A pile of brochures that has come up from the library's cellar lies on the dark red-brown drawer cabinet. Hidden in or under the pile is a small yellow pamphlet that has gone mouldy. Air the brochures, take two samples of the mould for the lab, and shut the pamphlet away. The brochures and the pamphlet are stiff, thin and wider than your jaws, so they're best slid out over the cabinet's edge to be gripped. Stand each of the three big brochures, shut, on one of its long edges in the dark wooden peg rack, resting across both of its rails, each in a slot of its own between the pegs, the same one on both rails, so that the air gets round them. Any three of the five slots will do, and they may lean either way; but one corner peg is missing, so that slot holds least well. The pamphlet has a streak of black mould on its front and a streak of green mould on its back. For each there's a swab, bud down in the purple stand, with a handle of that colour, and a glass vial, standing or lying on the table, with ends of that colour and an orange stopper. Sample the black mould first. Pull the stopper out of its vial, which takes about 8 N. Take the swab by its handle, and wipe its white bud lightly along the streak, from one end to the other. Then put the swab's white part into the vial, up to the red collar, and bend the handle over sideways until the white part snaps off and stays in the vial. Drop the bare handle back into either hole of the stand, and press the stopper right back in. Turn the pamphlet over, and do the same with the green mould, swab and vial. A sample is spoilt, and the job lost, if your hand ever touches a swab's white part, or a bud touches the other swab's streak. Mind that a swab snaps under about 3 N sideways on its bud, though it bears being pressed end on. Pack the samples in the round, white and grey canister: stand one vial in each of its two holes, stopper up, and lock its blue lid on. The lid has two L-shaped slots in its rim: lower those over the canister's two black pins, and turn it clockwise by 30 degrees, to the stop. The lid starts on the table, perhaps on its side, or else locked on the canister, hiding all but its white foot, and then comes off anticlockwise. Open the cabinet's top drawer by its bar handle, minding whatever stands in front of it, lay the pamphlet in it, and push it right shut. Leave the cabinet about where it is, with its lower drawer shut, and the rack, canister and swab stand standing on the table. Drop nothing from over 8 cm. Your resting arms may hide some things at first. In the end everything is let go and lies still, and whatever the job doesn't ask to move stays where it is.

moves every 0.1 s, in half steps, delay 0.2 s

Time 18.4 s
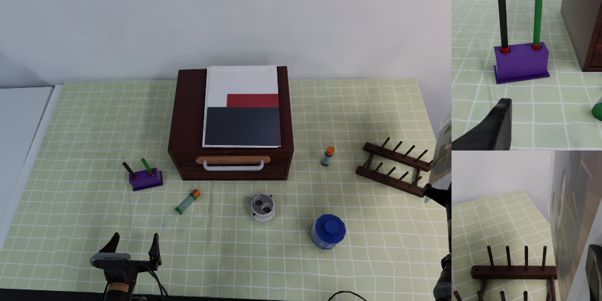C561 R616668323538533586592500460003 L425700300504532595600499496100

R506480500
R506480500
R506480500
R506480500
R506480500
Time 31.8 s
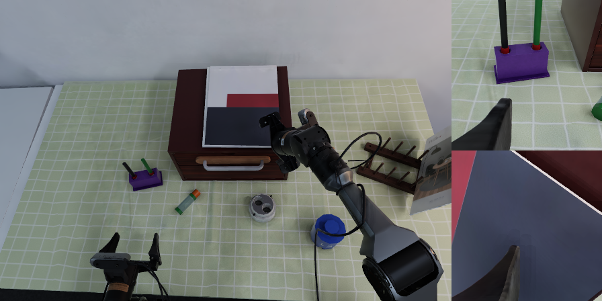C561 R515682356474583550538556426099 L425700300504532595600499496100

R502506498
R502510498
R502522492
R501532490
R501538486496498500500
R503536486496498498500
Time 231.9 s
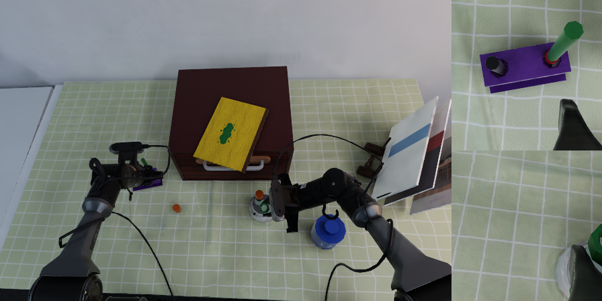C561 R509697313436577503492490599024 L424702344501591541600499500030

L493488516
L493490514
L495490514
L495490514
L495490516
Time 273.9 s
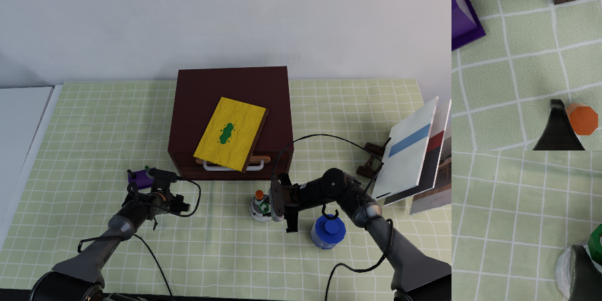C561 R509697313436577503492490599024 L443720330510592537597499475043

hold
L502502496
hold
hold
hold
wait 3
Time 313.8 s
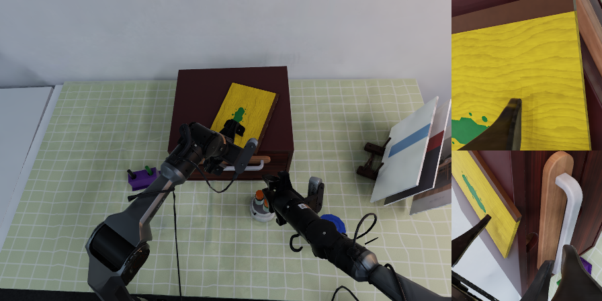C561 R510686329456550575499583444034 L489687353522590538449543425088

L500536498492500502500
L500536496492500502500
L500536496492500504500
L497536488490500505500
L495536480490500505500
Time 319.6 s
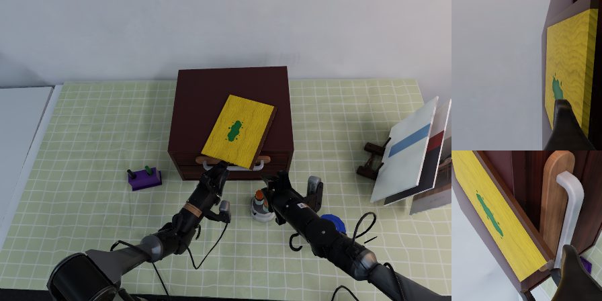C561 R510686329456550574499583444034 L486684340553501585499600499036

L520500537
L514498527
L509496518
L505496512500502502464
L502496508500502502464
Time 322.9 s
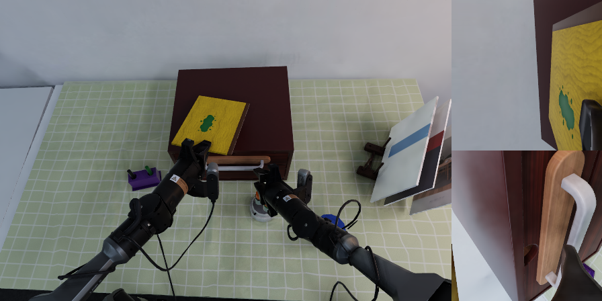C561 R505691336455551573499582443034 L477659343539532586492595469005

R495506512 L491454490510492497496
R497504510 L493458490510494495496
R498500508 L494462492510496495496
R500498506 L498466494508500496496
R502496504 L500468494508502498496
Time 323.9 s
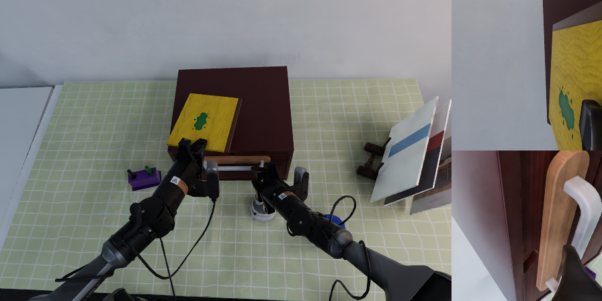C561 R504693338455551573500582442034 L475656343533530590493595470005

L500470494506500496496
L500472492506502498496
R502496502 L500472492506502498496
L500472494506502498496
L500472494508502498496
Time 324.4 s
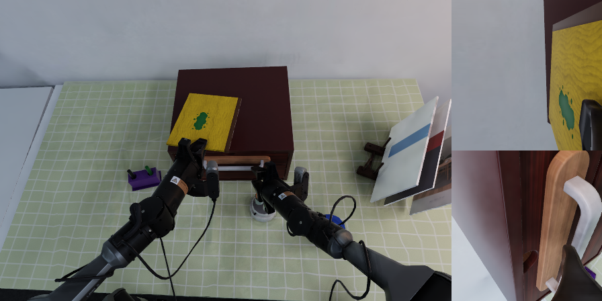C561 R504693338455551573500582443034 L475656343533530590494595470005

L500472494508502496496
L500472494506502496496
L500472492506502498496
L500472492506502498496
L500472494508502496496
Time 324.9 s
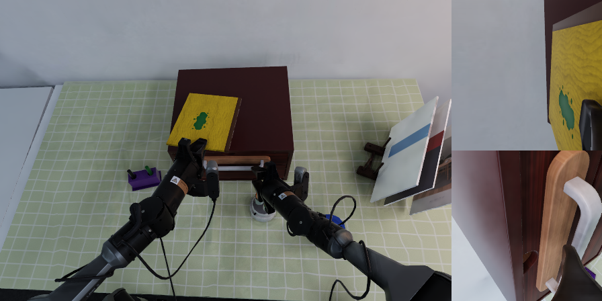C561 R504693338455551573500582443034 L475656343533530590494595470005

L500472494508502496496
L500472494506502496496
L500474492506502498496
L500474492506502498496
L500472494506502498496
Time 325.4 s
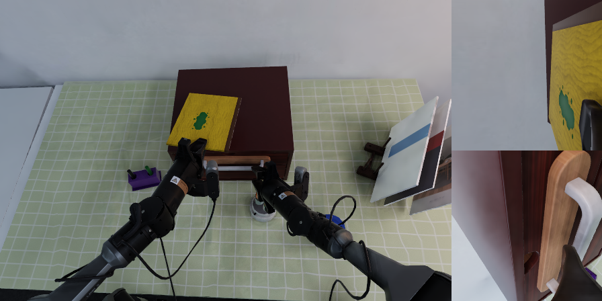C561 R504692338455551573500582443034 L475656343532530590494595470005

L500472494506502498496
L500472494506502498496
L500472494508502496496
L500472494508502496496
R496502504 L500472494506502496496
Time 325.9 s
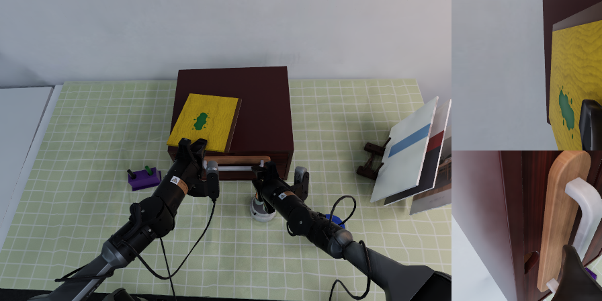C561 R504692338455551574500582443034 L475656343533530590494595470005

R494504508 L500474492506502498496
R491510519 L500474492506502498496
R487520527500500500500 L500472494506502498496
R486528531 L500472494506502498496
R484530533 L500472494508502496496
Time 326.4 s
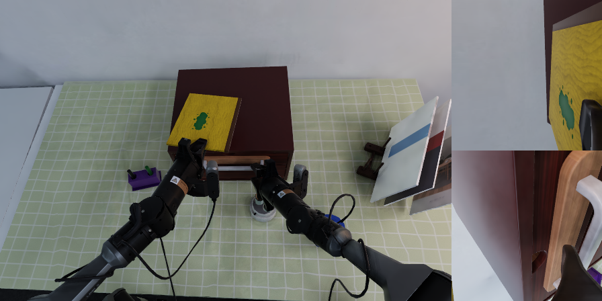C561 R503692340455550574499583444034 L475656343533530590494595470005

R486526529 L500472494508502496496
R487524525500500500500 L500472494506502496496
R491520515 L500474492506502498496
R494516508 L500474492506502498496
R498512502500500498466 L500474494506502498496
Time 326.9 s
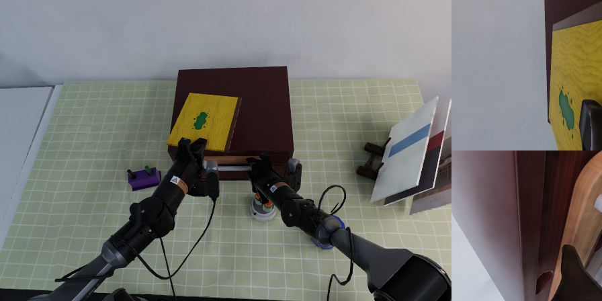C561 R500695346455549575498583444034 L475656343533530590494595470005

R498514500498500498466 L500474494506502498496
R498514500498500498468 L500472494506502498496
R498514500498500498468 L500472494506502496496
R500514500498500498468 L500472494508502496496
R498514500 L500472494508502496496
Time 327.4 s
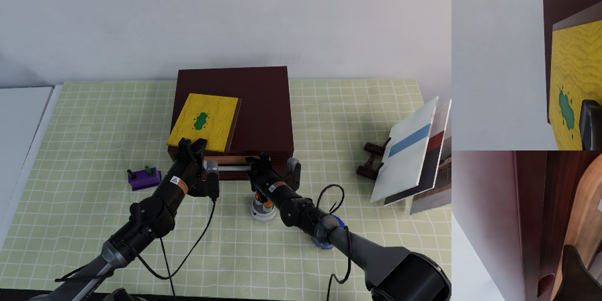C561 R500695346455549575498583445033 L475656343533530590493595470005

R500512500 L500472494506502496496
R499512490 L500474492506502498496
R499514480 L500474492506502498496
R498514458 L499470480504500496496
R501516438 L500468466
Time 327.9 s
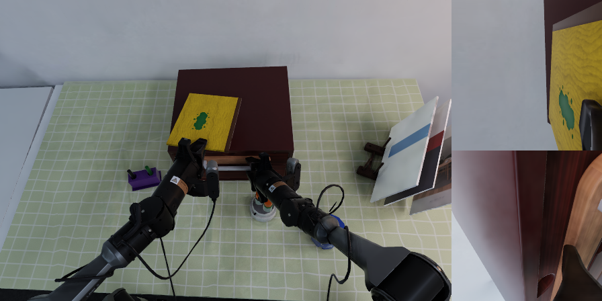C561 R500695346455548575498584445033 L475656343533530590494595470005

R500516426494500500490 L499464440496500496496
R500508428496500500484 L496462422490498497496
R499508440496498500487 L496466426488498499496
R499508438496498500487 L494466422484500501496
R498508434496498500487 L493464416478502501496
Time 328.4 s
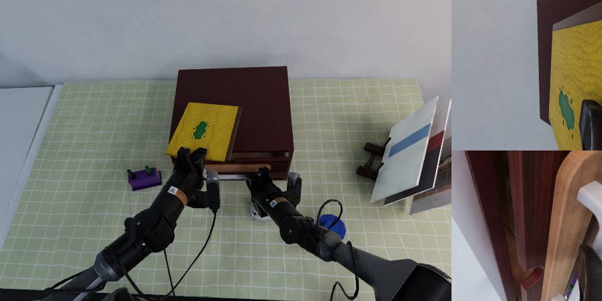C561 R500696336456549575498584445014 L475654334531534589495594466005

R499508442 L494468430482504501496
R499508438 L493474448486504501496
R498508430 L496476460490504501496
R497508418 L496478472494504498496
R499508416 L497478484
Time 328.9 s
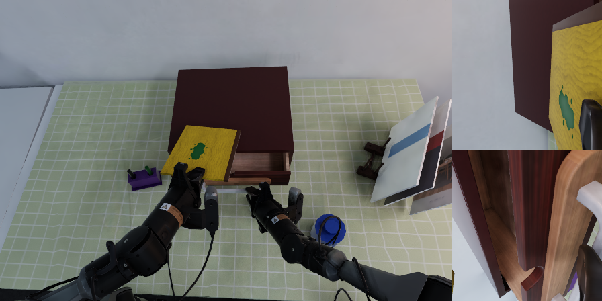C561 R499696325456549575498584445014 L475651321530548583492588452005

R497508418496498500490 L498478492504504496496
R498508428 L500476494506504496496
R499508440 L498476494506504496496
R499508450 L498476494506504496496
R500508456 L498476494506504496496
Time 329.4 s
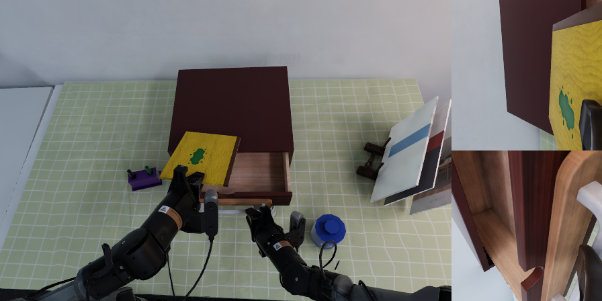C561 R499696311456549575498583445014 L475651319530551581491586449005

R498508462 L500478494506504496496
R498508466 L500478496506504496496
R498508470 L500482496504502496496
R499506476 L500482498
R499508476 L500482498
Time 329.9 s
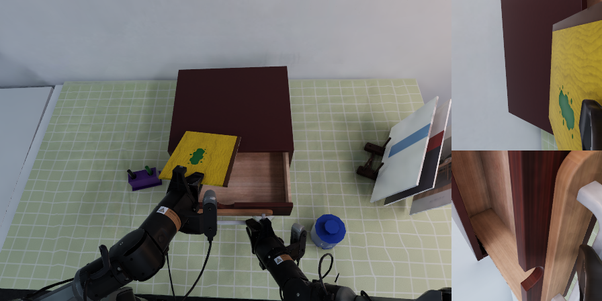C561 R499696304456549575498583445014 L475650318530550581491586450005

R499508476 L500484498
R499508476496498500490 L500486498
R499508480 L500486498
R499506486 L500486498
R499508488 L500486498
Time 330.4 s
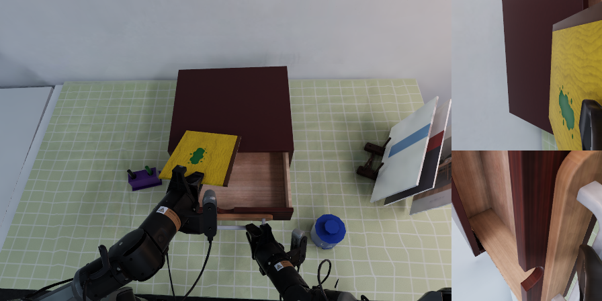C561 R499696301456549575498583445014 L475650318531550581492586450005

R499506490 L498488498
R499506490 L498490498
R499506490 L500494500
R499508490 L500496500
R499508490
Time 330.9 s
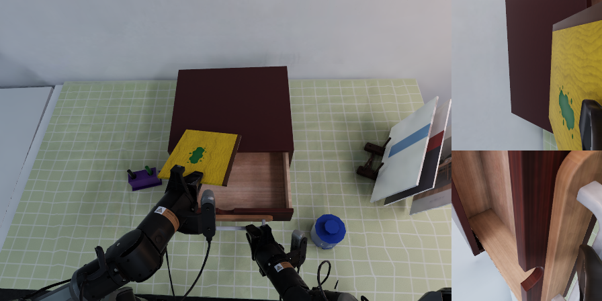C561 R499696301456549575498583445014 L475649318531549581493587451005

R499506490
R499506490
R500506492
R500506492
R500506492
R500506492
R500506492
R500506492
R500506492
R500506494
R500506494
R500506496
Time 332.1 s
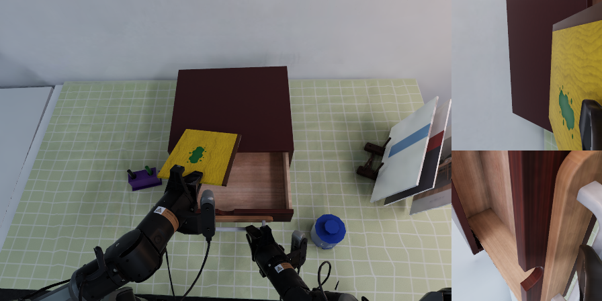C561 R499696301456549575498583445014 L475648318532549581492587451005

R500506496
R500506498
R500506498
R500506498
R500506498
R500506498 L501506488498500500496
R500506498 L501514476496500502496
R500506498 L498536456492498502496
R500506498 L493556444488494505496
R500506498 L490554457488492505496
R500506498 L490566472490488505496
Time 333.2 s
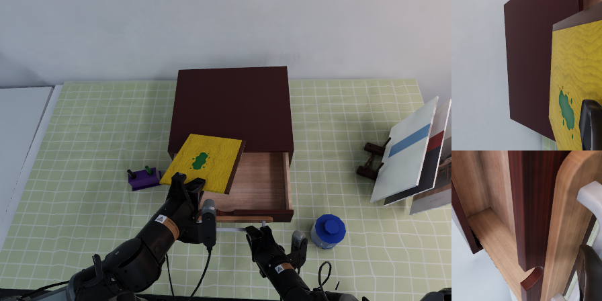C561 R499696300456549575498583444014 L476649312534549580492586450005

R500504498 L495578482490484505496
R500504498 L495566488494486504496
R500504500 L498570506496482504496
R502504500 L503580522500480506496
R502504500 L506584538504480506496
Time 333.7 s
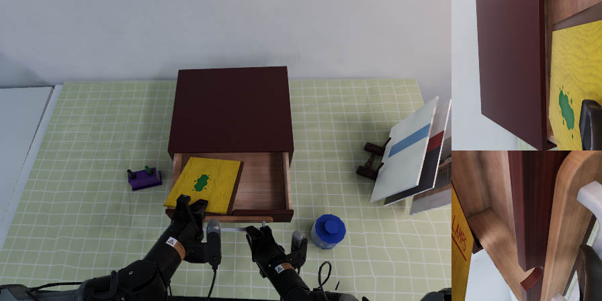C561 R499696300456549575498583444014 L476660306530554579495584445005

L511578549508482506496
L509568558510482505496
L507558562512482503496
L503552560512484503496
L501548556510488503496
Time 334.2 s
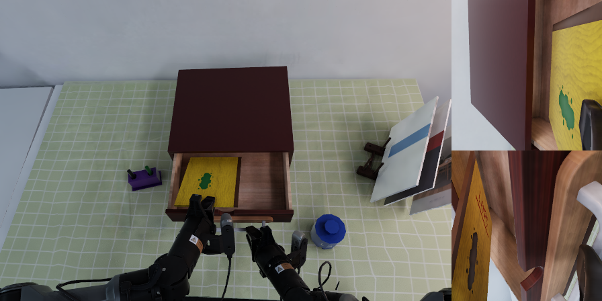C561 R499696300456549575498583444014 L479673314521550584500586449005

L497542548506490504496
L494538540504492504496
L492534531500494506496
L489534523498494506496
L489530513496494506496
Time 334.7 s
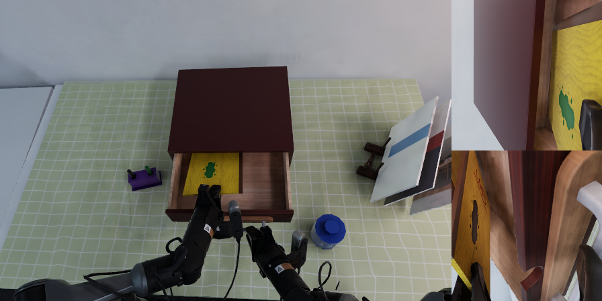C561 R499696300455549575498583445014 L481680324518545587504589454005

L486526509496494506496
L486524505492494506496
L486524505488494507496
L486524503482496507528
L488524501476494503528
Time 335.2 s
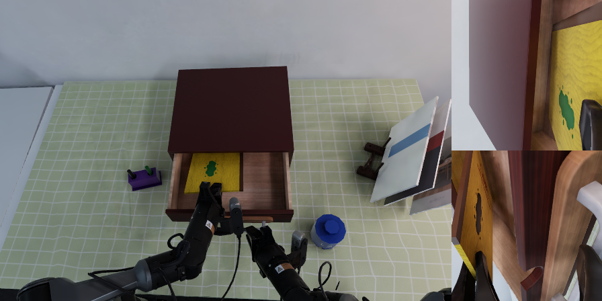C561 R499696300455549575498583445014 L481682325518546587503588452005

L488526499470494502519
L490524497470496502500
L490524497468496504500
L492524496468496502500
L492526496466496502500
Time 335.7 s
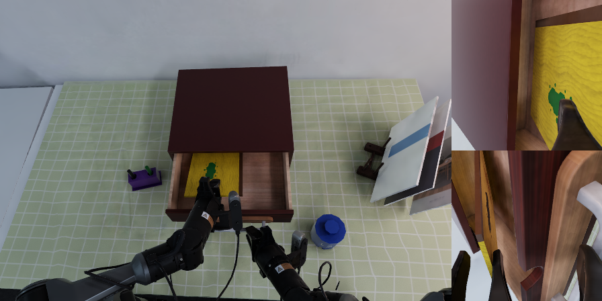C561 R499696300455549575498583445014 L480684325517559579502580440031

L494532496464498502500
L494534494464498504500
L494532494466498504500
L491518484472498506500
L485506477476496505500
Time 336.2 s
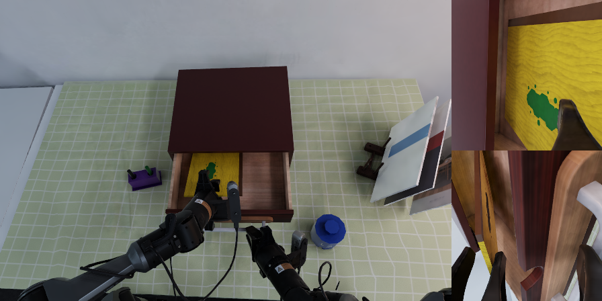C561 R499696300455549575498583445014 L480685325519573566503566425031

L480484467486498505500
L478466459496500504500
L475442455510508503500
L477428451520514503500
L475424455526518505500
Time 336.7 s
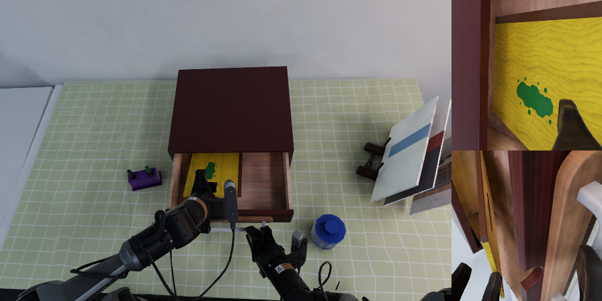C561 R499696300455549575498583445014 L479680321519577560502561421031

L476426459528518504500
L480448469520514505500
L483466479514508505500
L487490489504502506500
L490504495500498506500
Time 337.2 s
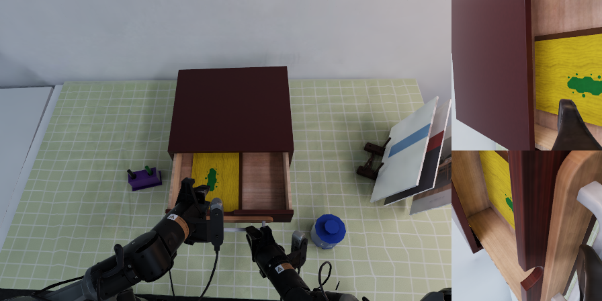C561 R499696300455549575498583445014 L477662312530564571493576435031

L492512496496498506500
L492514498496498506500
L492514498496496506500
L492514498496496504500
L492514498496496504500
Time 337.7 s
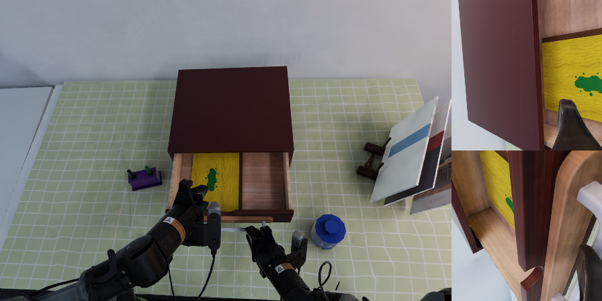C561 R499696300455549575498583445014 L476660312531562572491578438031

L492514498494496504500
L492514498494496504500
L492514498496496504500
L492514498494496504500
L492516498494496504500
L492516498494496504500
L492516498494496504500
L492516498494496504500
L492516498494496504500
L492516498494496504500
L494514498496496504500
L496512498
L498510498
L498508500
L498508500
